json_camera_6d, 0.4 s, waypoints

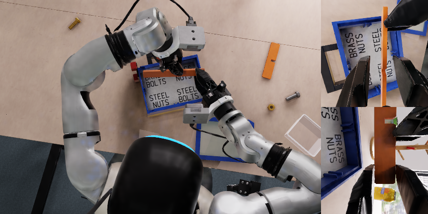R 90 -76 813, -49 -76 42, -1 -48 -88, 25. L 45 -94 803, 39 42 82, 4 88 -47, 27. Camera 920, 0 -18 -98
{"right": {"position": [0.090, -0.076, 0.813], "rotation": [-0.871, 0.433, -0.231, -0.007, -0.482, -0.876], "gripper": 0.025}, "left": {"position": [0.045, -0.094, 0.803], "rotation": [0.918, -0.218, -0.330, 0.041, 0.883, -0.468], "gripper": 0.027}}

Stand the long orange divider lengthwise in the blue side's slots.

{"right": {"position": [0.090, -0.076, 0.813], "rotation": [-0.871, 0.433, -0.231, -0.007, -0.481, -0.877], "gripper": 0.000}, "left": {"position": [0.051, -0.087, 0.812], "rotation": [0.917, -0.215, -0.335, 0.033, 0.879, -0.475], "gripper": 0.026}}
